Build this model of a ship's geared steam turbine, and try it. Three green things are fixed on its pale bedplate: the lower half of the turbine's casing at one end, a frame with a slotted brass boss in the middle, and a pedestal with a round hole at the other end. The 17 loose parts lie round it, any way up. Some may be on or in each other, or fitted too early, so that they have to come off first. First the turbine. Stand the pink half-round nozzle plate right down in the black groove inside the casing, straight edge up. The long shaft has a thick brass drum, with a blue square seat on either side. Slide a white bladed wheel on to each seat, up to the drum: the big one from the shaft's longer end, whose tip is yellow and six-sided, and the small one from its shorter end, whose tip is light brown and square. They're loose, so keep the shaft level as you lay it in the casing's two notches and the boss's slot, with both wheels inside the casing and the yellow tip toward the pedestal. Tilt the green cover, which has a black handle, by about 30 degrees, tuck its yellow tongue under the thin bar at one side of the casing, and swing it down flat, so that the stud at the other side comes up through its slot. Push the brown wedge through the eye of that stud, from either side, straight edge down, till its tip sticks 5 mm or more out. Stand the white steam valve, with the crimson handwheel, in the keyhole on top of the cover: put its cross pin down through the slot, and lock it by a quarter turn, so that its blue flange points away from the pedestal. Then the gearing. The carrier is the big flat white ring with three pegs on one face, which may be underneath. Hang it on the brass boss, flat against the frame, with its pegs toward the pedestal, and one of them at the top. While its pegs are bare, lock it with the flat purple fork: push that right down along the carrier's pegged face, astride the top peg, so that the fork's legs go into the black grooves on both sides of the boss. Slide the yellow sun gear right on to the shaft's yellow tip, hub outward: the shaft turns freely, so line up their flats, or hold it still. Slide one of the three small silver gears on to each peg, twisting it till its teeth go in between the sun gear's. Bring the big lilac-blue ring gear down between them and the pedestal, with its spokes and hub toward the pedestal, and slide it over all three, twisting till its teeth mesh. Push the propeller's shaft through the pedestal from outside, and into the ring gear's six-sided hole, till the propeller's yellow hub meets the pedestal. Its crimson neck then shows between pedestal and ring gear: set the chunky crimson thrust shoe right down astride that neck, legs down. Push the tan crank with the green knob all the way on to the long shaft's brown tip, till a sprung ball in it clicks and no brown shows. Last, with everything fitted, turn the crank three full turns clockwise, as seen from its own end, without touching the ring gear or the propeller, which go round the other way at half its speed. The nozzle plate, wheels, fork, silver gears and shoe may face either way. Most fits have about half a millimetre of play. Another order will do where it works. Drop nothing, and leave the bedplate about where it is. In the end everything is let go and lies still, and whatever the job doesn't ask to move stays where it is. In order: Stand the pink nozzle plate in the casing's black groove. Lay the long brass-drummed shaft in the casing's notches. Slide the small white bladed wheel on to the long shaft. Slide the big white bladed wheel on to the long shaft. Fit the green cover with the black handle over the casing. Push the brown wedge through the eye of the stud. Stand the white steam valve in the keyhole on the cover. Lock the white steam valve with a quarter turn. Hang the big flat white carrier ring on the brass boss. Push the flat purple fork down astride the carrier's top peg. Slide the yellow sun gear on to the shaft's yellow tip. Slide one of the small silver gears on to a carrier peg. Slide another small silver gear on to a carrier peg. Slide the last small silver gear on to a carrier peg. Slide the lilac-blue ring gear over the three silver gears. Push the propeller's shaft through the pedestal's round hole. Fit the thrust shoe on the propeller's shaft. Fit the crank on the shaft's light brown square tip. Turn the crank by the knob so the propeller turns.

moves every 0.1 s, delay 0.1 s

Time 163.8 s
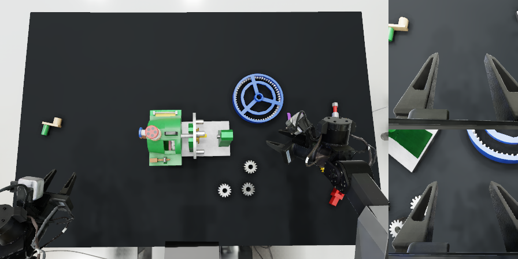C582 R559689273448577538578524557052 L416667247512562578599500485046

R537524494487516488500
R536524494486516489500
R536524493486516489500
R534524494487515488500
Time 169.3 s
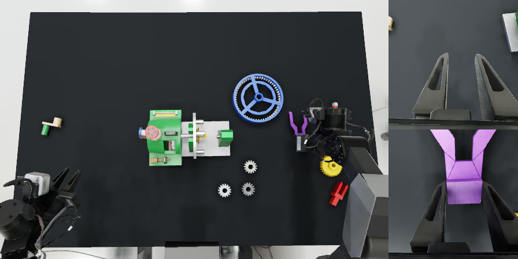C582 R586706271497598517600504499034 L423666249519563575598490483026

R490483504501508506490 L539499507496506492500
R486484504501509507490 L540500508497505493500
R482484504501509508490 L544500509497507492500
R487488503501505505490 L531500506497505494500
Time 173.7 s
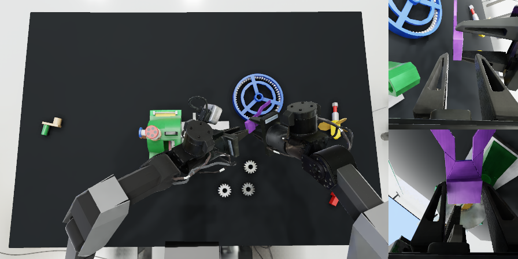C582 R539676280454579541526556421034 L533670275578546542561427468026

L503505502
L501504500
L501503500
L500503500
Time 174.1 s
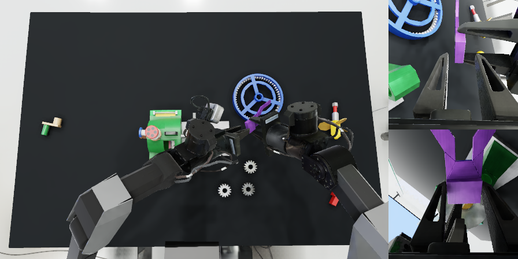C582 R539675280454579541525556421034 L534671276578547542561427468026

L500503500
L500503501
L500502501
hold
hold
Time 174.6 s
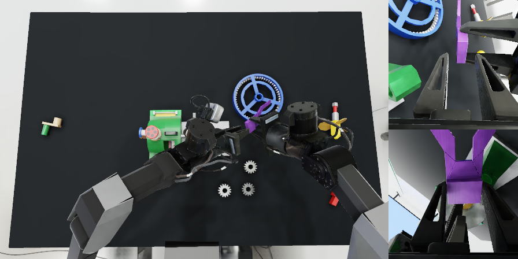C582 R539675280454579541525556421034 L534672276578547542561427468026

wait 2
L502501501
L505503502
L506504502
L506505502
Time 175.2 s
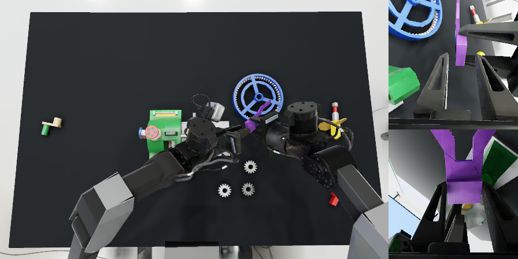C582 R539675280454579541525556421034 L535672277578547542561427468026

L506505502
L506504502
L507504501500501500500
L508504500
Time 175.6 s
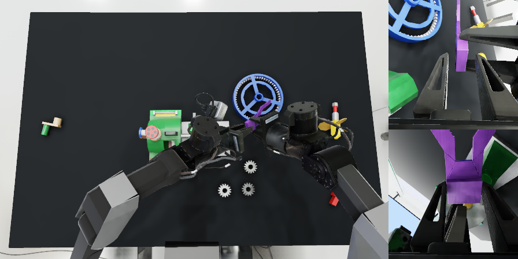C582 R539675280454579541525556421034 L537673278578547542561427468026

L508503499
L508504500
L508504501501501500500
L507504500
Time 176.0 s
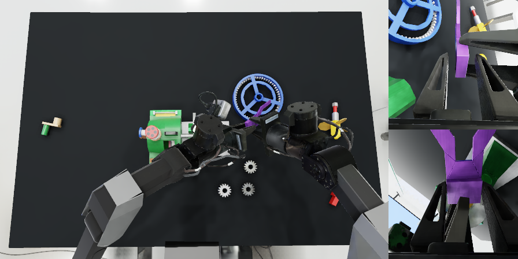C582 R539675280454579541525556421034 L539674279578546542560427468026

L505503499
L503501498
L502499498
L502499498
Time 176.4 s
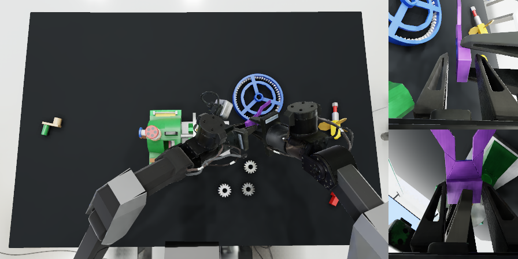C582 R539675280454579541525556421034 L540675279578546542560427468026

L502499498
L501499498
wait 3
L500499500500500500475
L500499500500500500475
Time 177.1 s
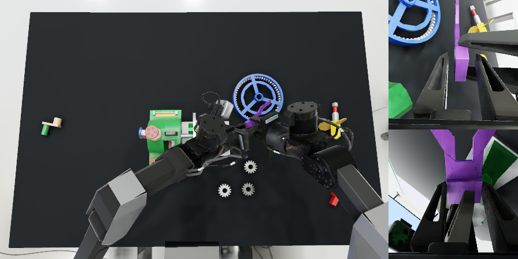C582 R539675280454579541525556421034 L540675279578546541560427467019

L500499500500500500488
L500500500500500500491
L501500500500500500491
L501500500500500500491
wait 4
R500501499500500500516 L500499500
R500501499500500500516 L499497500501499499491
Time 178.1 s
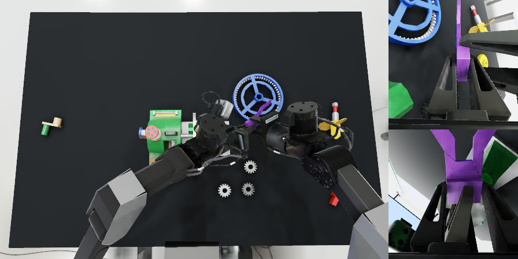C582 R539675280454579541525556421034 L540675279578547541561427468011

R500500499500500500513 L499497500
L498500501
R505493495 L497499503
R509487493 L497498503
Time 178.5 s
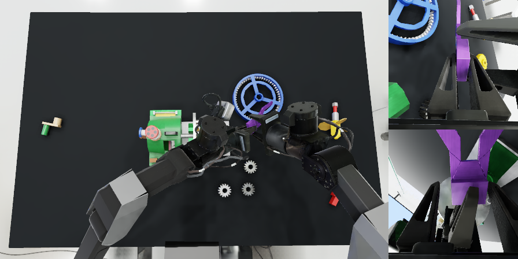C582 R539675280454579541525556421048 L541675278579546541560427467011

R510483493 L497498503
R507488497 L498499502
R505494498504494497500 L498500502
R503497498507487494500
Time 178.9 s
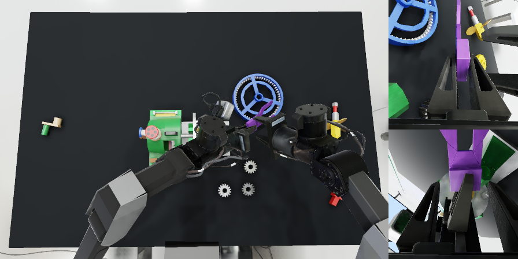C582 R541670277453578541527557422048 L541674278579545542560427467011

R503498498508485493500 L499501501
R502498499508485493500 L499501502500499501491
R502500499508485493500 L499501502
R501502500508485493500
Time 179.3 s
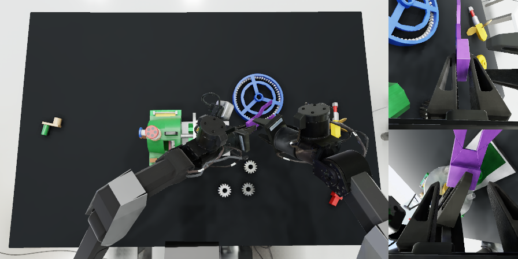C582 R542670277452578540548561438048 L541674278578546542560427467011

R502503500508485493500
R501502500508485493500
R502501500509485493500
R501501499509485493500
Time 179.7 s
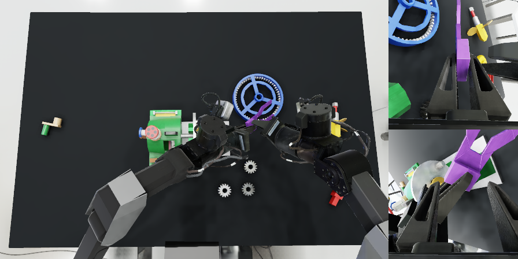C582 R542670277451578540566563459048 L540674279578546542560427467011

R502501499508485493500
R501501500508485494500
R501501500509485494500
R501501500509485493500
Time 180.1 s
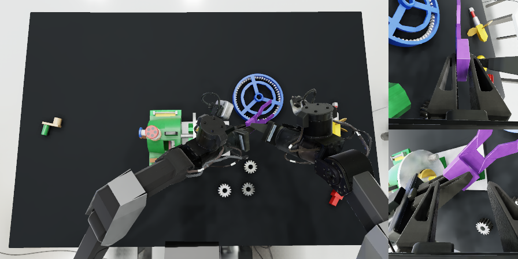C582 R542669277449577539579560484048 L540674279578546542560427467011

R501501500509485493500
R501501500509485494500
R501502500509485494500
R502502500509485493500
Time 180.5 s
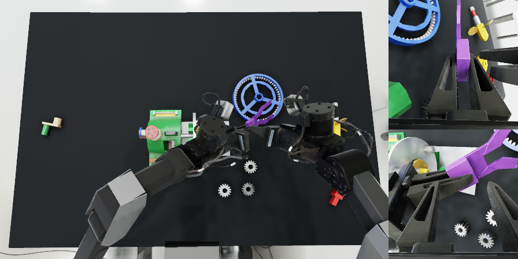C582 R542669277448576539584552511048 L540675278578546542561427468011

R501502500508485493500
R501503499508485494500
R500504499508485494500
R501503499509486494500
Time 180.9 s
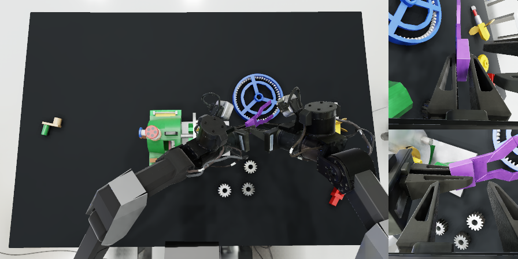C582 R542669277446576538583541537048 L540675278578547542561428468011

R501502499509485494500
R500502499509485494500
R500502500509485494500
R501502500509485494500
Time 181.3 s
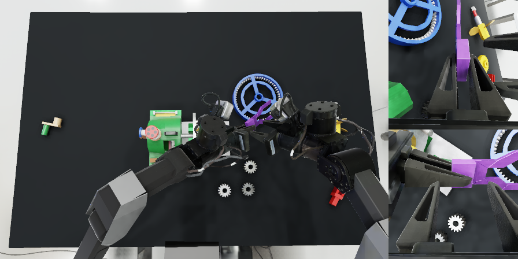C582 R542669277445575537576527559048 L540675279578547542561428468011

R501503500509486494500
R501503500509486493500
R501502500510485494500
R500502500510485494500
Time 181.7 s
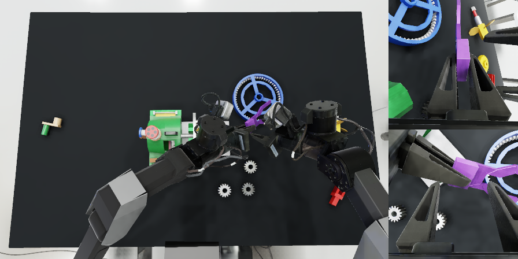C582 R541669277444575535562510577048 L540675279578547542561428468011

R501502500510486494500
R501502500509486494500
R501502500509485494500
R501502500510485494500
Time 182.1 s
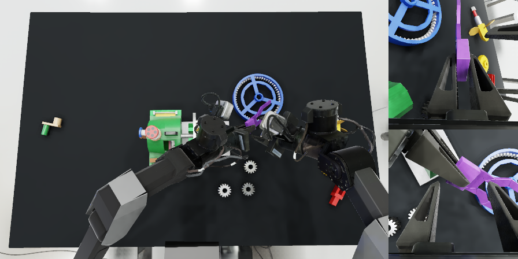C582 R541669277442574534544493589048 L540675279578547542561428468011

R501502500510486494500
R501502500510486495500
R500501500510486495500
R501502500510486494500
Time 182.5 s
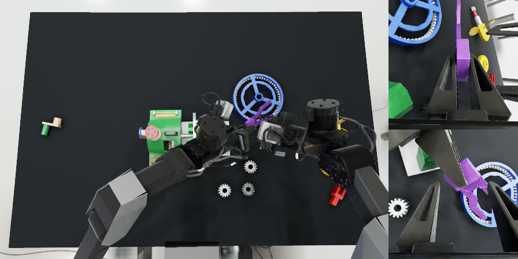C582 R541669277441573533523475594048 L540675279578547542561428468011

R501502500510486494500
R501502500510486495500
R500502500510485495500
R501503501510486494500
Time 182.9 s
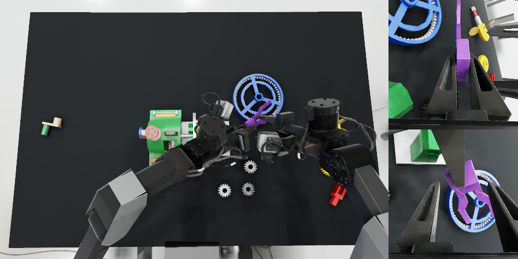C582 R541669277440573533503461592048 L540675279578547542561428468011

R500503502511486494500
R500502502511486495500
R498504501508490496500
R498506501505494497500
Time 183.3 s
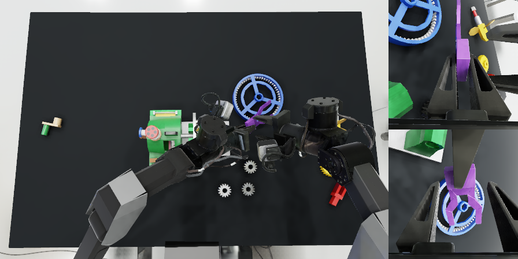C582 R541670277438572532479446582048 L540675279578547542561428468011

R496507501504494498500
R496507500502495498500
R498505499
R498503499
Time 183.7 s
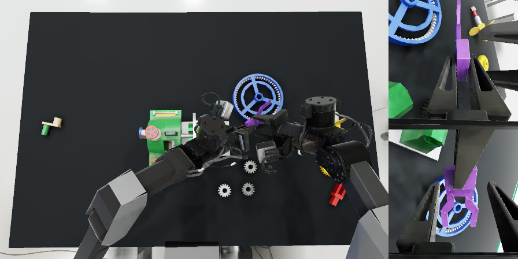C582 R540671278438572532473443577048 L540675279578547542561428468011

R499502499
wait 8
R498502501
R496504502
R496504502
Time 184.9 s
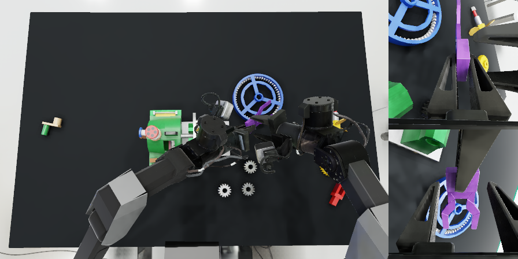C582 R539672278438572531472443577048 L540675279578547542561428468011

R496505501
R496505502
R496505501
R496505502
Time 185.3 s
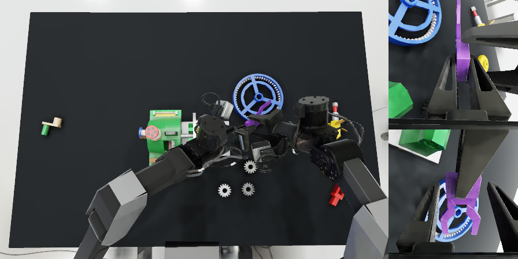C582 R538674278438572531471443577048 L540675279578547542561428468011

R496505502
R497504502
R498503500
hold
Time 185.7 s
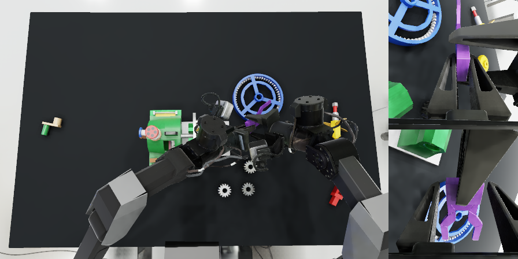C582 R537676279438572531471443577048 L540675279578547542561428468011

hold
hold
R500499501500501500460
R500499501500501500460
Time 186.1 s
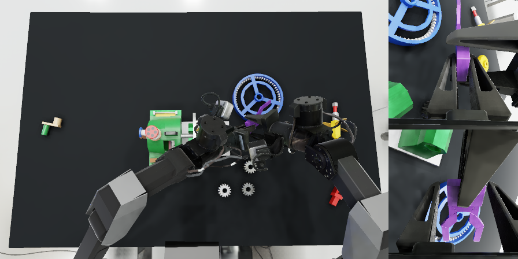C582 R537676279438573531471443577041 L540675279578547542561428468011

R500499500500501500466
R500499500500501500468
R500499500500500500468
R500500500499500500468
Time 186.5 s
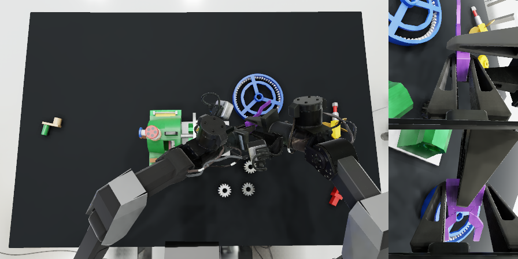C582 R537676279439573531472443577034 L540675279578547542561428468011

hold
hold
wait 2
R500499500 L500500499500500500514
R499498500 L501501497499500499512
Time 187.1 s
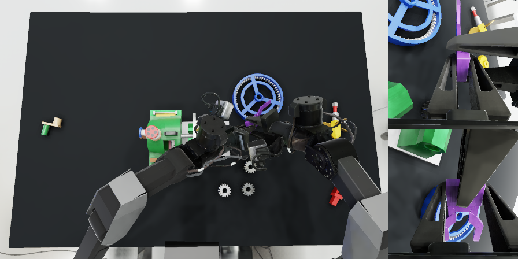C582 R537676279439573531472443577034 L540675279578546542561427468011

R499498500 L501501498499500499509
R499498501 L500502498
L492496493
L483491488
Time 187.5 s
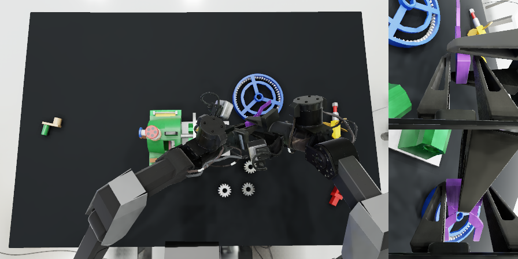C582 R536675279439573531472444578034 L540675279578546543560427468021

L472485486501499503500
L466481486503498504500
L467482487503498504500
R497497500498500504490 L465486488502498505500
